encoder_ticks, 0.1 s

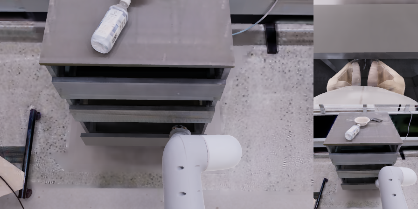R joints 4 78 17 85 -138 28 -42, 688 -175 200, 61 0 -80, 1 100 0, 0. Camera 158 -73 1693, 40 0 -92, 0 -100 0
2097,2934,2245,3011,476,2370,1570,0

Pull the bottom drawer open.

2097,2919,2249,3062,486,2372,1570,0
